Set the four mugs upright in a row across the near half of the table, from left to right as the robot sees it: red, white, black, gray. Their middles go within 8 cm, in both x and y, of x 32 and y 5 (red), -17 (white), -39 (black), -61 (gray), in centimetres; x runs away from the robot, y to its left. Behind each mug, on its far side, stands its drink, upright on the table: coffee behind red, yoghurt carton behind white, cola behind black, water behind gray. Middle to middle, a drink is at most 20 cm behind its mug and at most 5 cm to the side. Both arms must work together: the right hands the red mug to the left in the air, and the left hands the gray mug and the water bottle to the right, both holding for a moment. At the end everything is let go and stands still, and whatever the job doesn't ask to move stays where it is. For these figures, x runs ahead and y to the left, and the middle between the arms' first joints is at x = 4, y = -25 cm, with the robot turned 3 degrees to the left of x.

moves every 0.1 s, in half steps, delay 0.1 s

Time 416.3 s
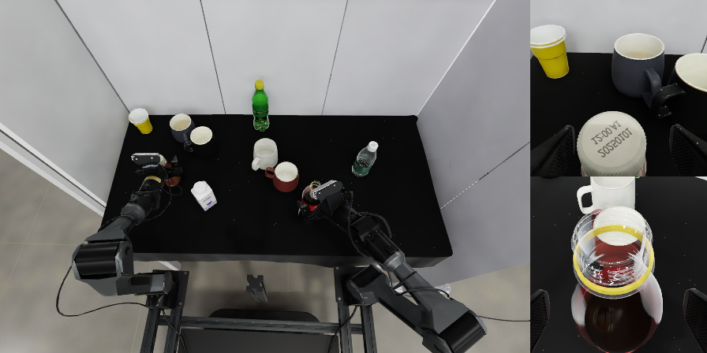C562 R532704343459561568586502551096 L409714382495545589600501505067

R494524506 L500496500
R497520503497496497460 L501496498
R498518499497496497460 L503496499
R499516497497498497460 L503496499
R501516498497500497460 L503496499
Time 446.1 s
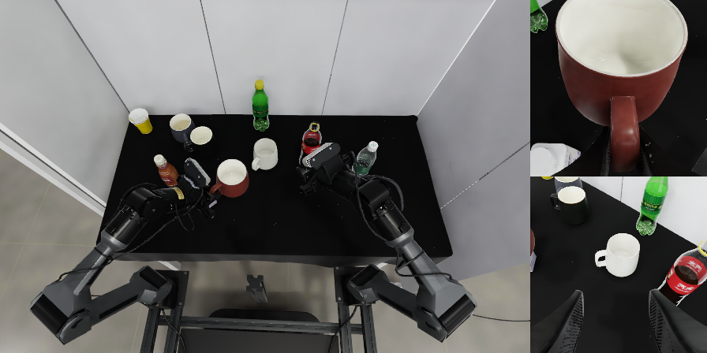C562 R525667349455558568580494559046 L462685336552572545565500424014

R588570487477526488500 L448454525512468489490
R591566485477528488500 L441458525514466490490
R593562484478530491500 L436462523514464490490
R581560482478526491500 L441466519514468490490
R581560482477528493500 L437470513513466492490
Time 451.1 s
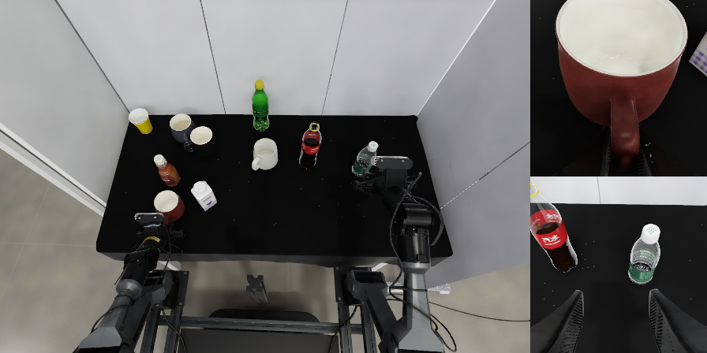C562 R571675346500561579600500500046 L414735331499570571600499502014

R500504500 L496484513508498501490
R500504500 L495484515508498501490
R500504500 L496484513510498503535
R498504499 L496484513510500503535
R498504499 L496486513508498501527
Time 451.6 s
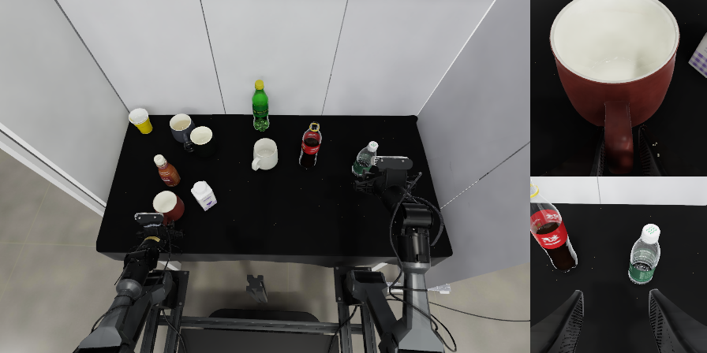C562 R571675346500561579600500500046 L414734332499569572600500502041

R500504500 L497490510506498500507
R500504500 L498490508
R500504500 L498492508
R500504500 L498492506
R500504500 L498492506
R500504500 L498492506
R500504500 L498488499
R500504500 L500484494
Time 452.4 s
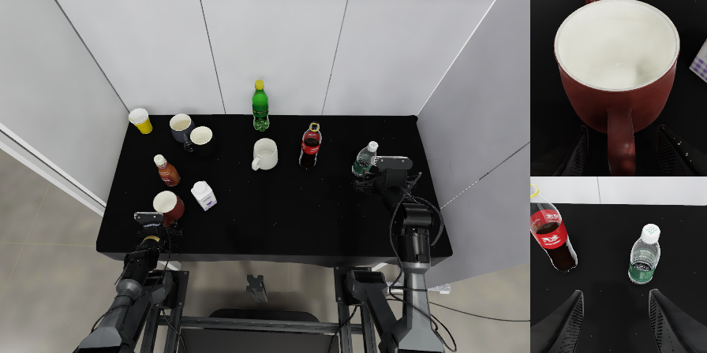C562 R571675346500561579600500500046 L414733333498568573600500502048

R498504499 L500470479
R500504500 L502460469
L502442463497502501500
R500504500 L503430459
R500504500 L509410478496506501500
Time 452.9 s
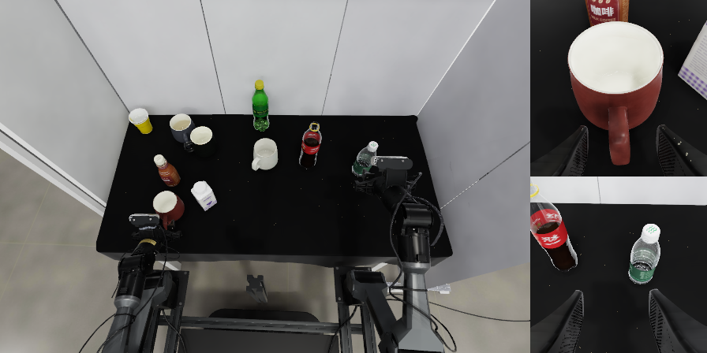C562 R571675346500561579600500500046 L414723328499566575600500501048

L516396497496510499500
L525404540496514499500
L533422574494518500500
L535456587490514499500
L530474590492510499500
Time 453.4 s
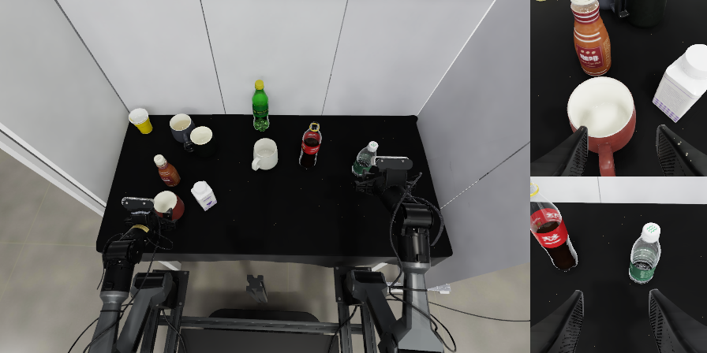C562 R571675346500562579600501500046 L419705336506569572600500492048

L529484585492508498500
L529490585492506498500
L533494586492506498500
L533498586492504498500
L531498586492504498500
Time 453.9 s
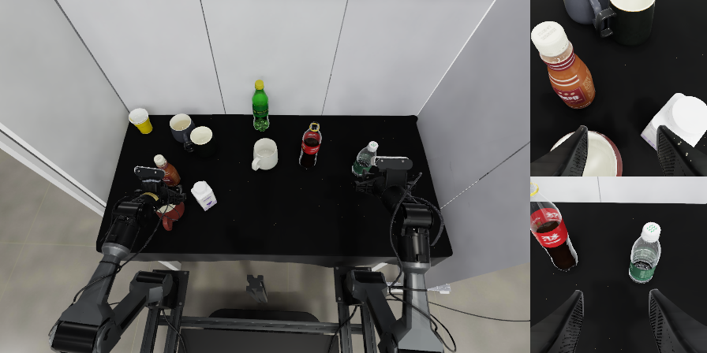C562 R571675346500562579600501500046 L424703351510574567599498488048

L530498588490502497500
L531500586490502499500
L532500584490502499500
L531504579488502498500
L530506577488502498500
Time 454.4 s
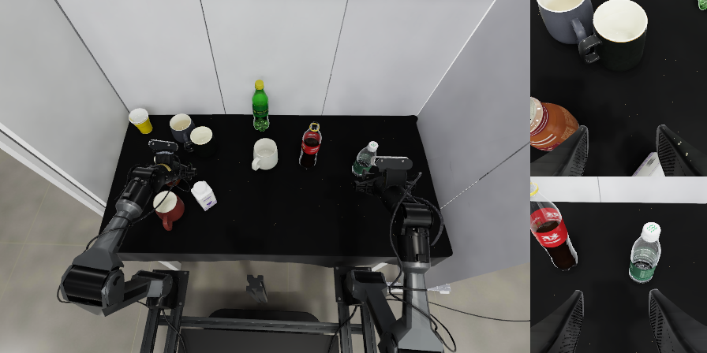C562 R571675346500562579600501500046 L431703372512579561599496487048

L530510577488500498500
L532514578488500498500
L532516576488498498500
L531524573488500498500
L530528569490500499500
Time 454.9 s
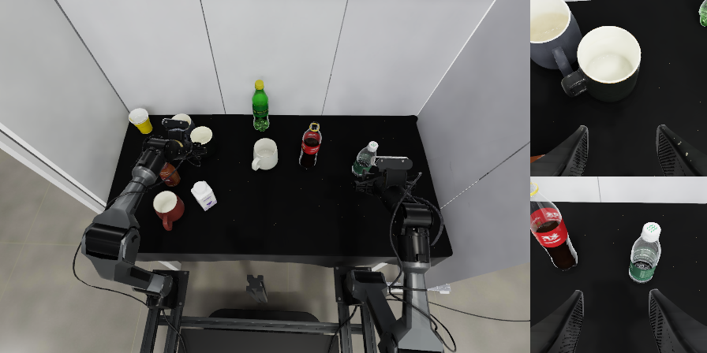C562 R571675346500562579600501500046 L436705388512582556599494487048

L525530559492500499500
L521526545494500500500
L518524535
L514524528
L512522521
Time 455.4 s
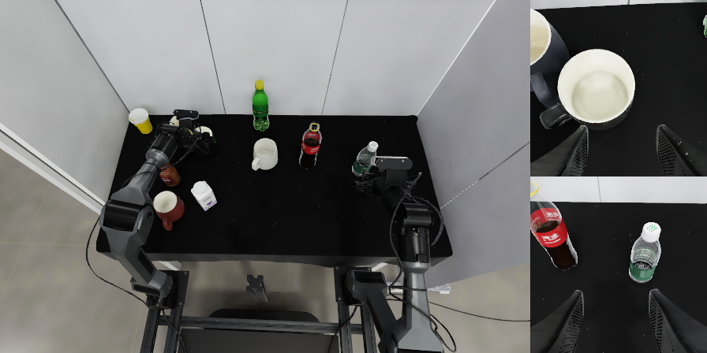C562 R571675346500562579600501500046 L440710399513584553599493488048

L509520518
L510514516
L509510518
L509508518
L509508518500502500500
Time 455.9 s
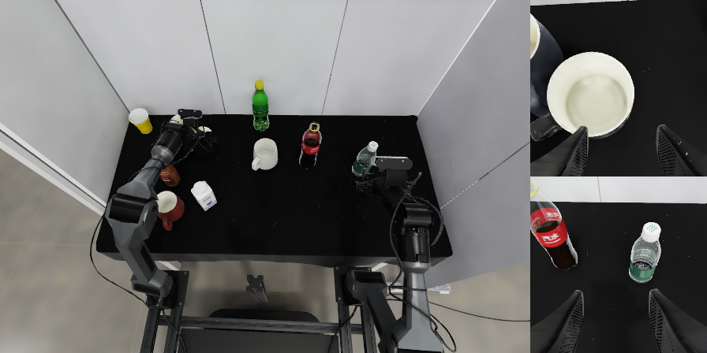C562 R571675346500562579600501500046 L441714403512585551599493488048

L510508516
L507506511
L505504504
L504502501
L504500501
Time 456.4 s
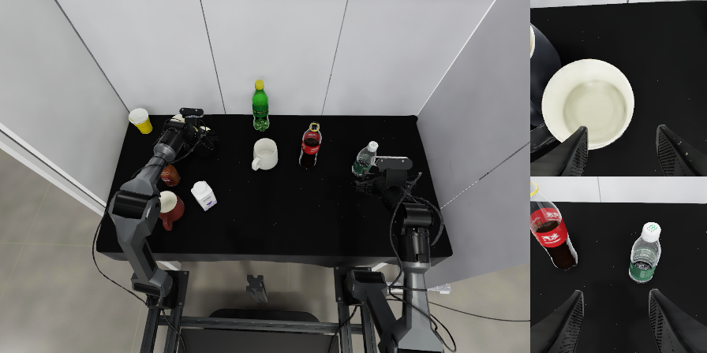C562 R571675346499562579600501500046 L442715405512585551599493488048

L504500501
L504500501
L504500501
L504500501
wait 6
L507524517
L513542532
L513542532
L511540531
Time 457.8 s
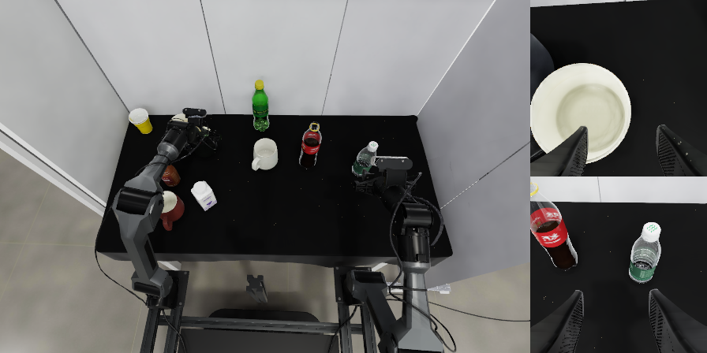C562 R571675346499562579600501500046 L444721408513586550599493487048

L507532530
L505526529
L505522525
L503514518
L502510513
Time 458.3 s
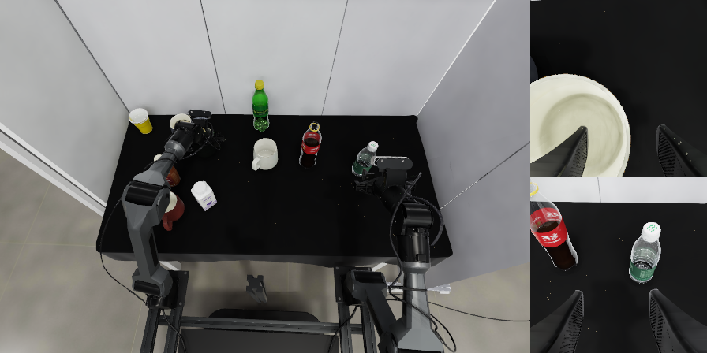C562 R571675346499562579600501500046 L445727412513586550599493486048

L502510513
L502510513
L503512511
L503512511
L501510511
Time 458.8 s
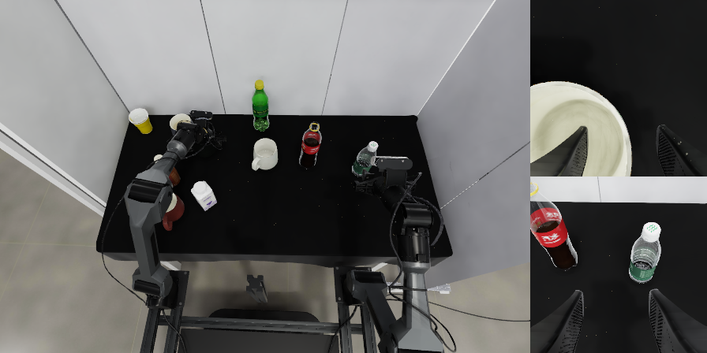C562 R571675346499562579600501500046 L446730414513585550599493486048

L500508506503500499460
L499506502502500501460
L498508499500500500467
L499510496498498499483
L499510496498500499483
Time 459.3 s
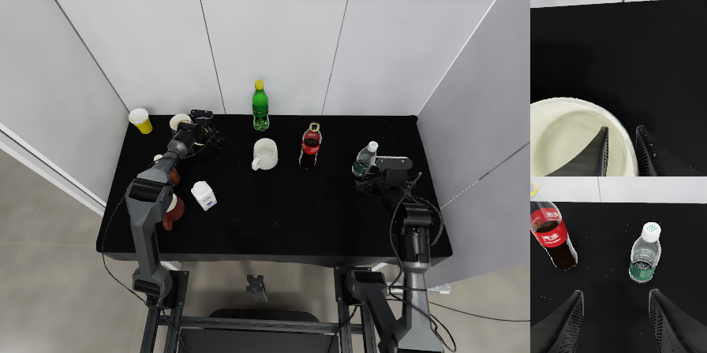C562 R571675346499562579600501500046 L446730415513584552599493486018

L499510496498500499483
L499510496
L499510496
L499510497
L499510497
L499508497
L499508497
L499510497
L499508497
L499508497
L499510497
L499510497
L499508497
L499510497
L501492504503498499490
L500474513507498498490
L504442514511498497490
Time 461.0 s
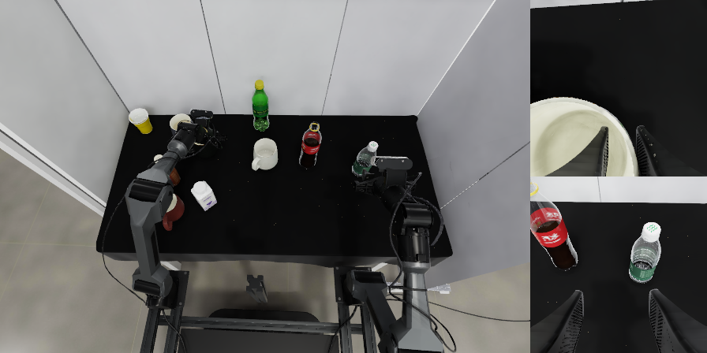C562 R571675346499562579600501500046 L446730415513584552599493486018

L506408515516500497490
L518402491514504496484
L529396468514508496484
L535398457512510495484
L543420445509512497490
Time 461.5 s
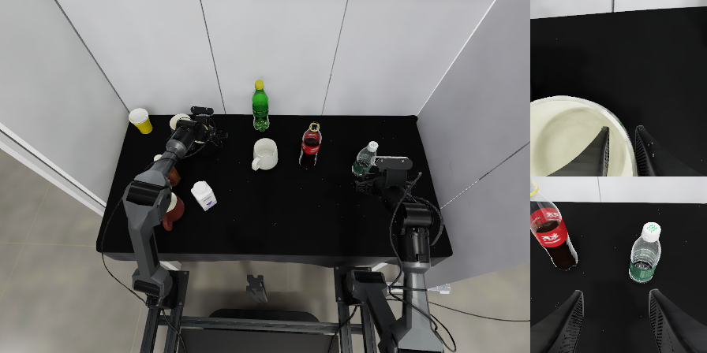C562 R571675346499562579600501500046 L449722413515584553598493483017

L546442435509514499490
L544454435509516499490
L546458435509516499490
L549454440511516497490
L548452444514516496490
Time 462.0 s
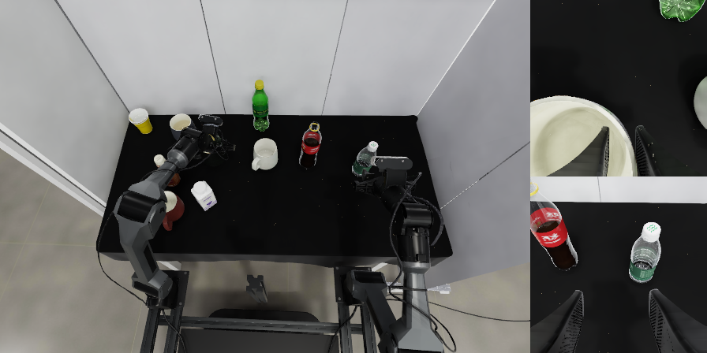C562 R571675346499562579600501500046 L458719397520585548596492474017

L551454445514518496490
L551456445514520496490
L551456447512520495490
L553458446512520495490
L555458446512522495490
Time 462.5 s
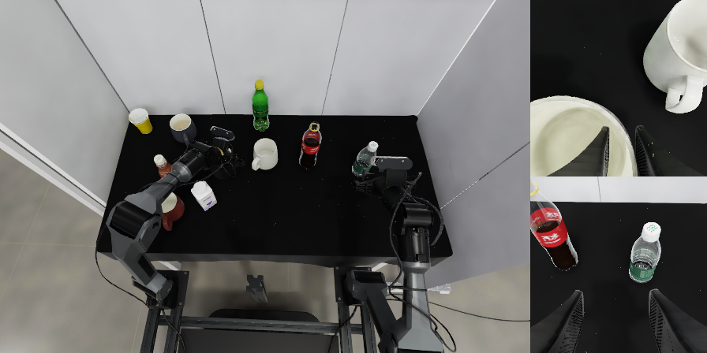C562 R571675346499562579600501500046 L469718381527586544591492460017

L557458447513522494490
L561458448513522494490
L563460449513524494490
L564460451513522494490
L567460457511524493490
